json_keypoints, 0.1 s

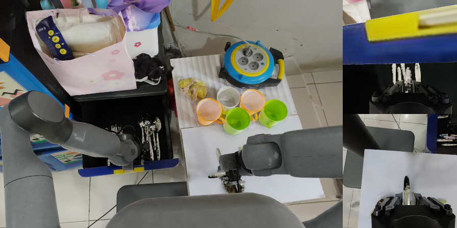R 228 -192 44, -1 17 -99, 99 13 1, 23. L 405 76 -182, 27 -23 -94, 8 97 -22, 23. Camera 102 -17 976, 36 -2 -93, -6 -100 0
{"right": {"points": [229.8, -212.2, 162.0, 206.6, -194.8, 43.6, 249.7, -189.2, 43.9]}, "left": {"points": [373.0, 103.2, -69.2, 406.7, 96.3, -186.2, 403.3, 54.8, -176.9]}}

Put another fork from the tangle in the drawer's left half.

{"right": {"points": [229.5, -214.1, 158.7, 205.8, -197.3, 40.3, 249.0, -191.9, 40.4]}, "left": {"points": [370.1, 106.2, -63.4, 403.7, 100.1, -180.4, 400.4, 57.6, -171.0]}}
